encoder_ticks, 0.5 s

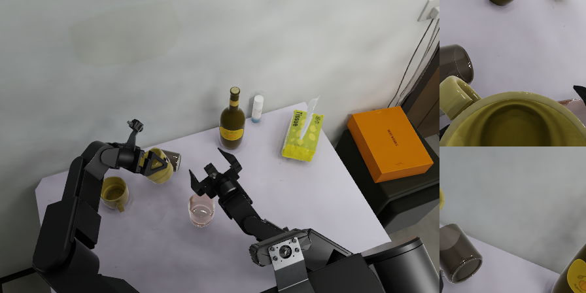R joints -15 6 40 -94 12 -22 30, 503 -14 172, 97 18 -13, 22 -92 32, 100. L joints 62 -27 -70 47 100 -44 -62, 555 123 169, -1 -77 -64, -75 -42 52, 84. Camera -65 179 1188, 50 -21 -84, -35 -94 2
1873,2115,2504,979,2180,1793,2388,100,2758,1736,1251,2583,3184,1551,1338,84

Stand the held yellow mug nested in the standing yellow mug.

1938,2130,2372,951,2154,1669,2418,100,2748,1521,1239,2847,2920,1634,1458,44
